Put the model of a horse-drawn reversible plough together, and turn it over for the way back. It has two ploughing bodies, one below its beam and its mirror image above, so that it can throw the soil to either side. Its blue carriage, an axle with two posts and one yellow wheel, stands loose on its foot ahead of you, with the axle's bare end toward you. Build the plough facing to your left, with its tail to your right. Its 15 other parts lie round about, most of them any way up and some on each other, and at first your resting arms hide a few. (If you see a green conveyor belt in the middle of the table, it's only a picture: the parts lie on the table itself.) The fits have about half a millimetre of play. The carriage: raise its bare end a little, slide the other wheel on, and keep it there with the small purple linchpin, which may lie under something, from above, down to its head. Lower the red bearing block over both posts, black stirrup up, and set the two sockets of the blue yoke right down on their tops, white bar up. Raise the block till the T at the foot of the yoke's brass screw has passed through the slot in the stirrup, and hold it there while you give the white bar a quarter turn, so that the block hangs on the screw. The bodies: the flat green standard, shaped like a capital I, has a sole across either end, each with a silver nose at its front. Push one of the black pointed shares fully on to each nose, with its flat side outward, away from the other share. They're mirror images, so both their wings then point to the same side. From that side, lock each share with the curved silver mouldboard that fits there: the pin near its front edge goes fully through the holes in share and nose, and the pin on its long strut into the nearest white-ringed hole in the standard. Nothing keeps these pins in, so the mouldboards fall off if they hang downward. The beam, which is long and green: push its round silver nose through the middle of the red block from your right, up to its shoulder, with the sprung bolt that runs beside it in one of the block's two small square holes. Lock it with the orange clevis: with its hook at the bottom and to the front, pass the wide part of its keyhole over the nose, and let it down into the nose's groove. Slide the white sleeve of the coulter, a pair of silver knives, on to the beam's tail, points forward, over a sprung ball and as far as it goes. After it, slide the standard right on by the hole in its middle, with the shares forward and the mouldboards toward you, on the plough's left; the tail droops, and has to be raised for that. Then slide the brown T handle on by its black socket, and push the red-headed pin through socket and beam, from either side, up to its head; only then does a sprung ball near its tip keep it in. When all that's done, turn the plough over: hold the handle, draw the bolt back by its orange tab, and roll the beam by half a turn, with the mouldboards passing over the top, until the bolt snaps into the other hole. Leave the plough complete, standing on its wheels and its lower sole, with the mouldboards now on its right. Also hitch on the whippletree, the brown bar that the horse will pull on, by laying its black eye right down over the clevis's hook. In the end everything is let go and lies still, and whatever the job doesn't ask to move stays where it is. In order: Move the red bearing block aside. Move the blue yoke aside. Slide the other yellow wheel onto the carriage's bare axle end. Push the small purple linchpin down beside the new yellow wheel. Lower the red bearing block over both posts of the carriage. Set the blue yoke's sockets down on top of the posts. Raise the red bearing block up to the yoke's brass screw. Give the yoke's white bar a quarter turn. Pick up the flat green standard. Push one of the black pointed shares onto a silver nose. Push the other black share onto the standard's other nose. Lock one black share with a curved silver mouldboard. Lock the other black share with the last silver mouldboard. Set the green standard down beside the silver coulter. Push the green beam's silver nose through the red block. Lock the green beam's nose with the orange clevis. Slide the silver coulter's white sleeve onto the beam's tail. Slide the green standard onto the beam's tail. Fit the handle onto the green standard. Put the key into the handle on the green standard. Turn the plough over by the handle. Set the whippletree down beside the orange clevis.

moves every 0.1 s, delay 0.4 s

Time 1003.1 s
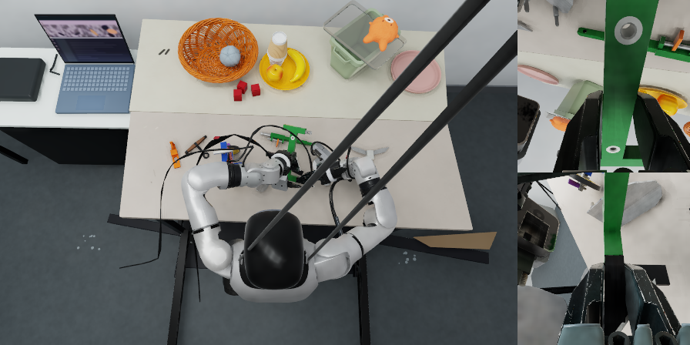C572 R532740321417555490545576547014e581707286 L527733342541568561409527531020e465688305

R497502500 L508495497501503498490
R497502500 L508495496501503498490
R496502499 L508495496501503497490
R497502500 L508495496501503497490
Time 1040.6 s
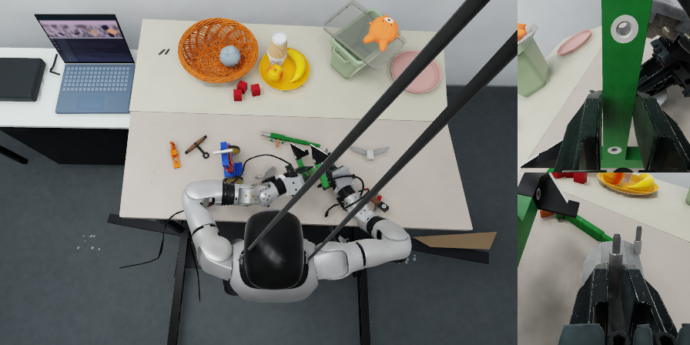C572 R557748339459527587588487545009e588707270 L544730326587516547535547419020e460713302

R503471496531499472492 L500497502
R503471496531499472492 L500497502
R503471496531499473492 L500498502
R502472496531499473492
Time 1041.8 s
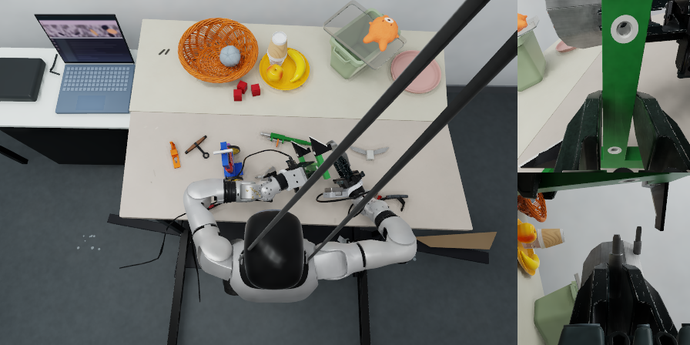C572 R557717336449465579524406475009e589702269 L546729330587515547539537416020e461713302

hold
R501497500
R500496501
hold
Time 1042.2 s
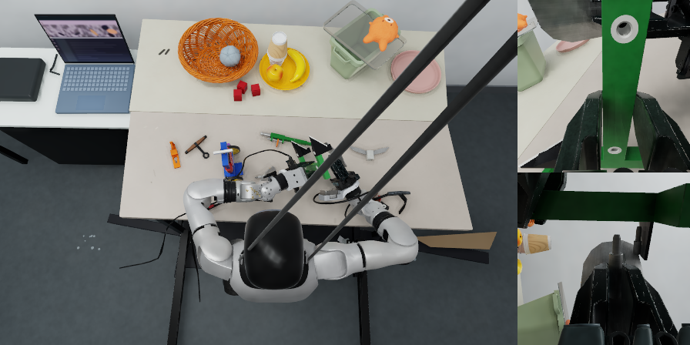C572 R553715334447462576520407468009e589700268 L546729330587515547539537416020e461713302

hold
hold
hold
hold
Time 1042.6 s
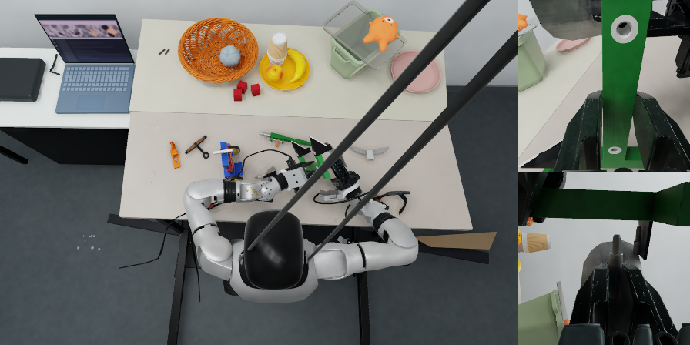C572 R553714334447462576519408467009e590701268 L546729330587515547539537416020e461713302

hold
hold
R497501499500499501492
R495501497500498502492
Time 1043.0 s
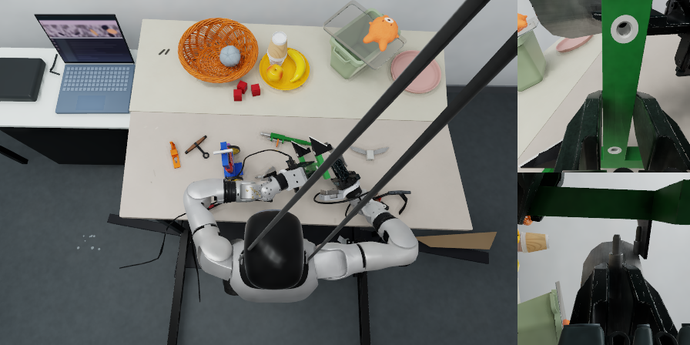C572 R553714334447462575518408466009e590701267 L546729330587515547539537416020e461713302

R495501497500498502492
R497500498
R498500499
hold
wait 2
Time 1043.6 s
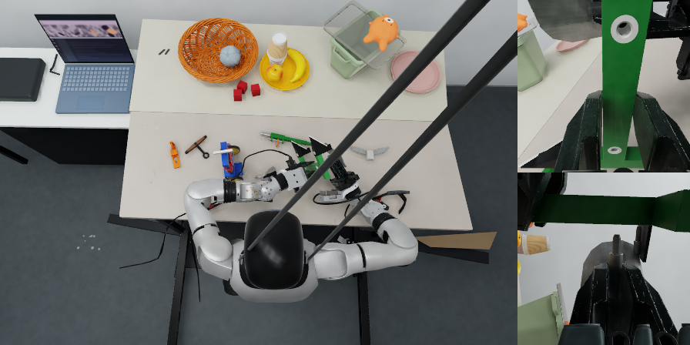C572 R552715333446462575519408467009e590702267 L546729330587515547539537416020e461713302

hold
R498500499
R498500499
R497500498
R498500498
R498500498
R498501499
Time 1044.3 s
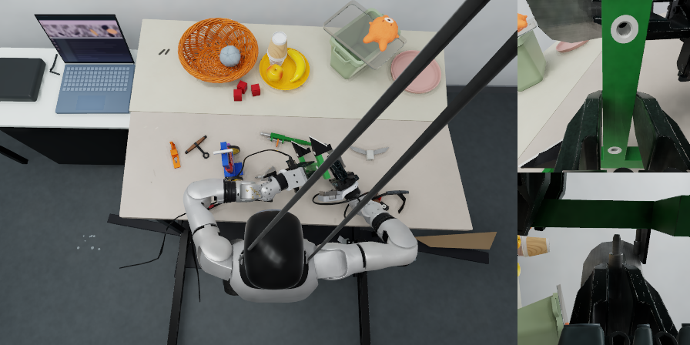C572 R552714333446461574521408467009e590702268 L546729330587515547539537416020e461713302

R497501499
R497501498
R496501498
R496501498
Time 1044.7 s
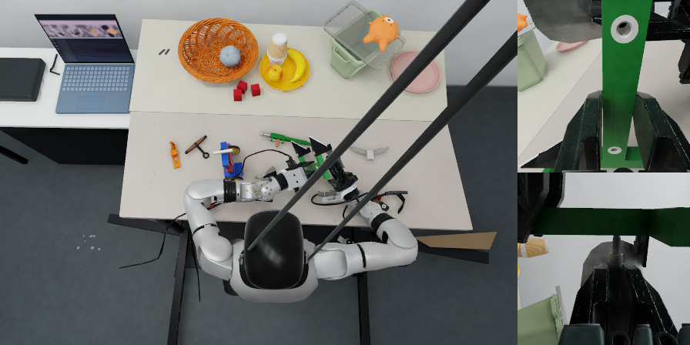C572 R551714333446460574521408466009e590702267 L546729330587515547539537416020e461713302

R495501498
R495501497
R495501497
R496501497
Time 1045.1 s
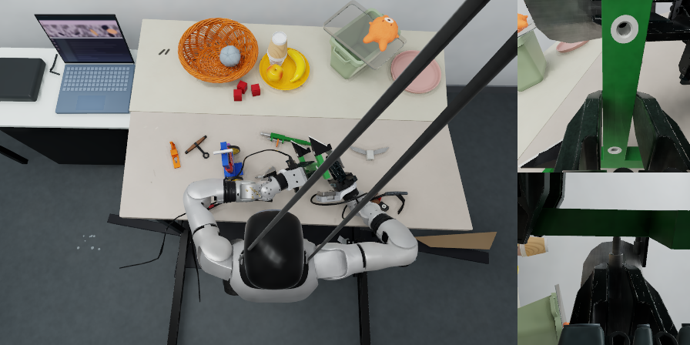C572 R551714333447460575520408466009e590702267 L546728330587515547539537416020e461713302

R496501498
hold
hold
hold
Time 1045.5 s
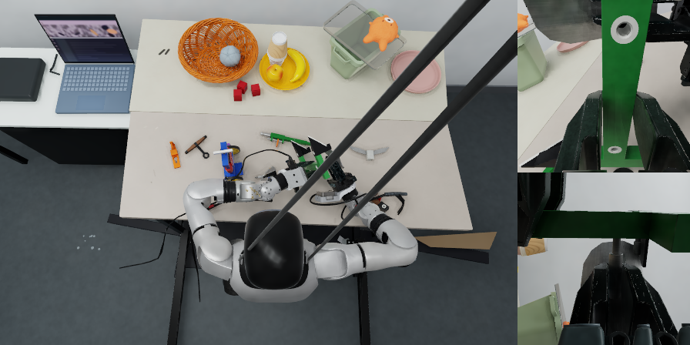C572 R550714332447460575520408466009e590702267 L546728330587515547539537416020e461713302

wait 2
R499500499
R497499498
R496499498501499499492
R496499498
R495499498
R495499498
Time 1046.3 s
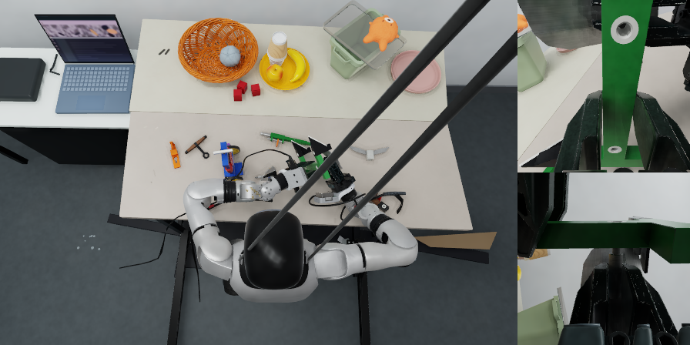C572 R549714332446461575521408467009e590702267 L546728330587515547539537416020e461713302

R496499498
R497499498
R497499498
R497499498
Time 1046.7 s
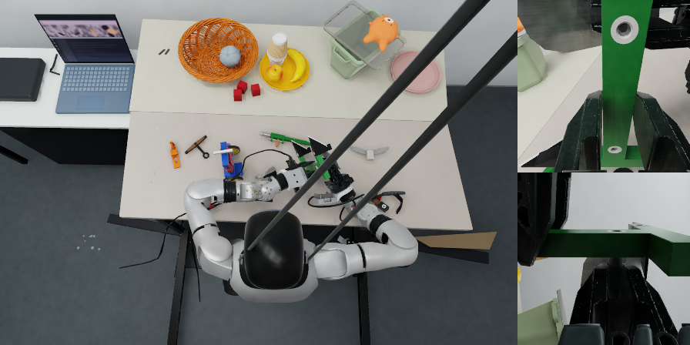C572 R548714331445461574520408466009e590702267 L546728330587515547539537416020e461713302

R497500498
R500500500500500500492
hold
hold
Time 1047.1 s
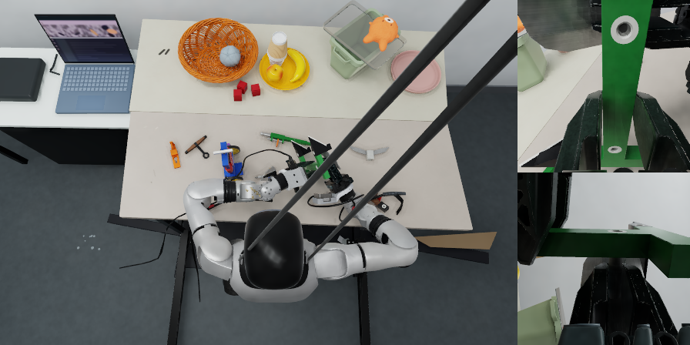C572 R548714331446461575519408466009e590702267 L546728330587515547539537416020e461713302

hold
R500500500500500500517
R500500500500500500517
R500500500500500500513
R502500501
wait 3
R502501498
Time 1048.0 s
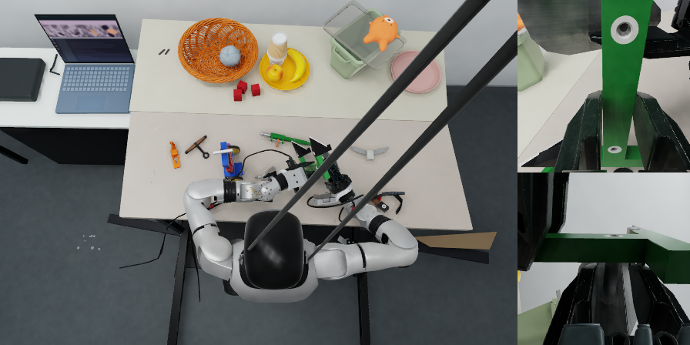C572 R547714331445461574520408466024e590702267 L546729330587515547539537416020e461713302

R503502496
R510507488
R515511480
R518515474
R518515473
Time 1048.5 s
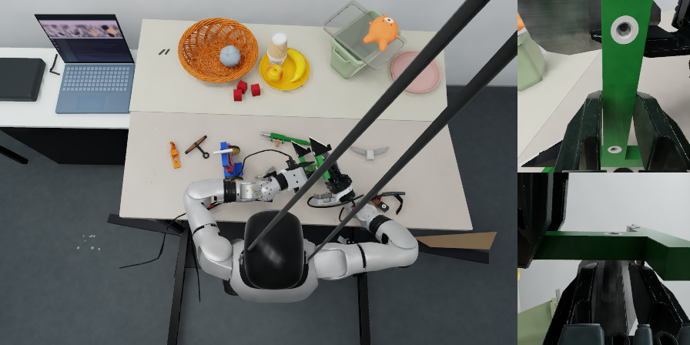C572 R548714331446461574520408466024e590701267 L546729330587515547539537416020e461713302

R511510482
R505506492
R501503498
R501503499
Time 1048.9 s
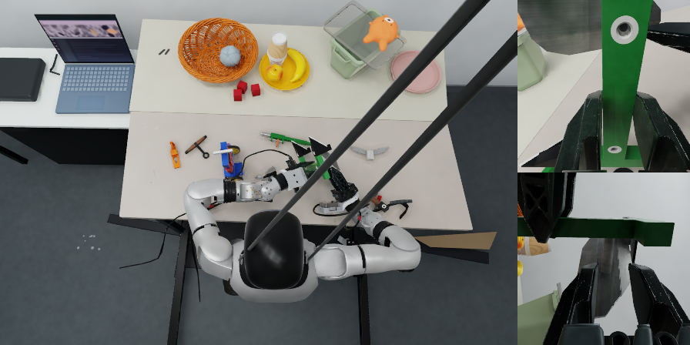C572 R552717325446461575519408465024e590700264 L546729330587515547539537416020e461713302

R500503499
R500503499
R500502499
hold
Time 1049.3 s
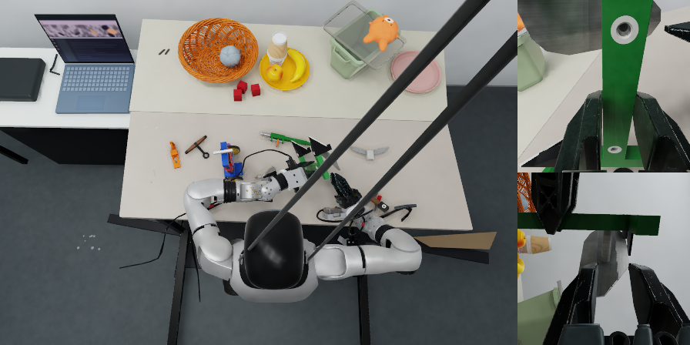C572 R555719321446460574519408465024e590700263 L546729330587515547539537416020e461713302

hold
hold
L482486505501497496490
L465472510501494492490
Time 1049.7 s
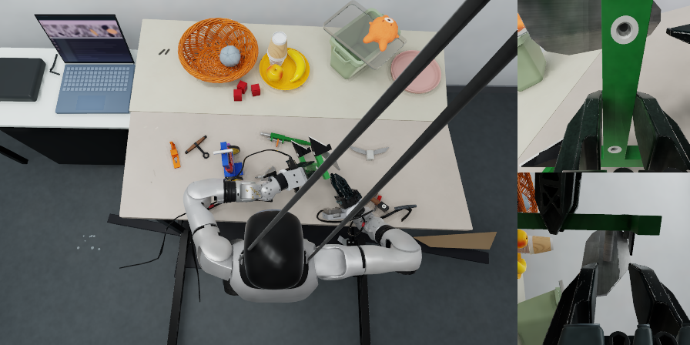C572 R555719321446461574519408466024e590700263 L546729330587515547539537416020e460713302

R488507501490499490540 L453461513501492488490
R475513503481498480540 L456457509500494487490
R466517503475497474540 L456457509500495487490
R464518504473498474525 L455457510501494487490
R464517504473498474513 L453461511501494486490
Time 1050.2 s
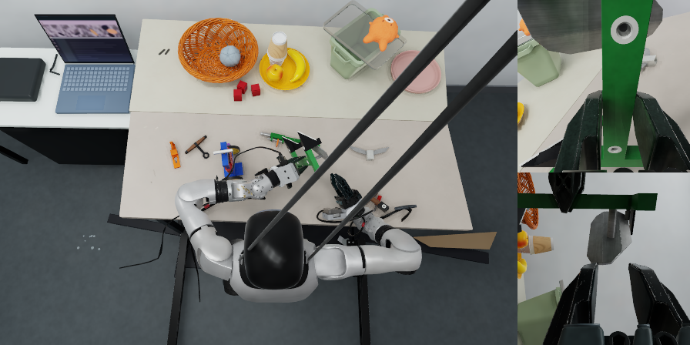C572 R555719321446461574519408466024e590700263 L539725333585512552544537419020e456712301

R464517504473498474500 L450464513501493485490
R464517503473497474500 L446471515501493485490
R465517503473497473500 L443477517501492485490
R466517502473497473500 L440483518501491484490e487500475
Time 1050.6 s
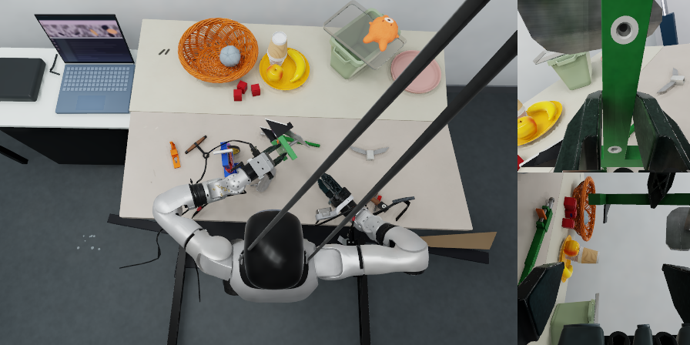C572 R544726322436505577488401496079e589689263 L519709338579498561558531425020e442705291

R468517501473498472500 L438486519502490484490e491503479
R472518501472499471500 L437486520503490484490
R475520500471500470500 L435483520505489484490
R478524500470501469500 L456489513503493489490
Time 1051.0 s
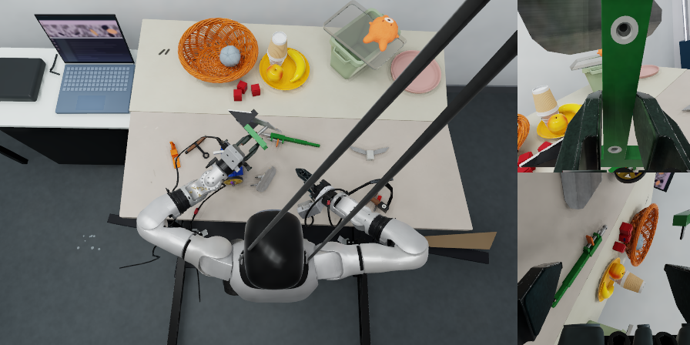C572 R531732323442548566456414524081e588689268 L500701343572485568570520431020e435702281

R479524501470501468500 L476494507502496495490
R478522501471501469500 L493497502
R477519502471501469500 L495499501
R476517503472500470500 L497499501
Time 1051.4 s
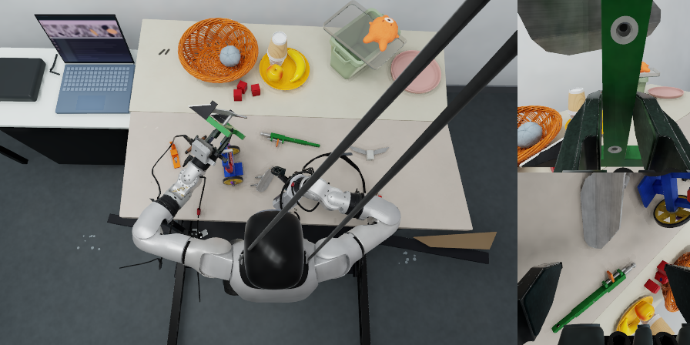C572 R517737323460581543429443542081e579703289 L480698349560472575579507440020e432703276

R474515504472499471500e412477509 L497499501
R486508504482501481500e441480501 L498500501
R497502504492503492500
R504499503498503499500
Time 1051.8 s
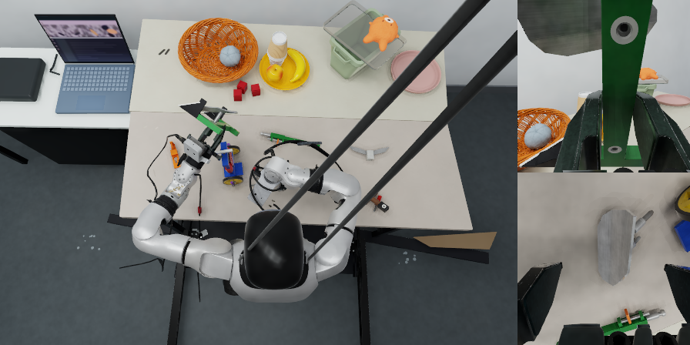C572 R506745322494599511415489551081e555701305 L477697350558469576581506441020e432703275

R498497501
R497496501
R497496501
R497496501
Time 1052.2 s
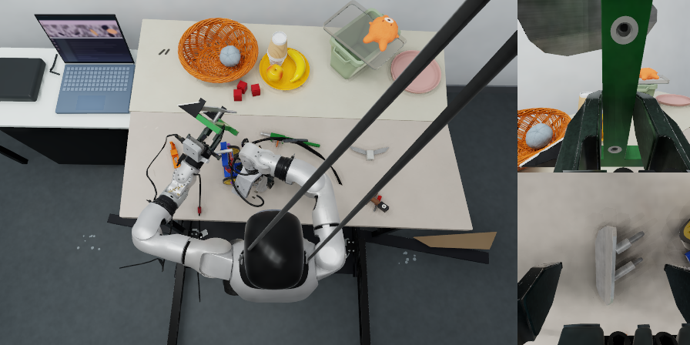C572 R502749323516598492416518551081e536696306 L476697350557469576581506441020e432703275

R498497500
R498498500
hold
hold
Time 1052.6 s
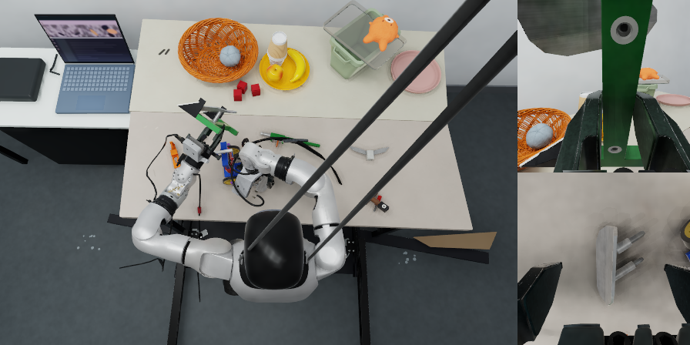C572 R502748323516598492416518551081e536696306 L476697350557469576581506441020e432703275

hold
hold
hold
R501502501500500500460
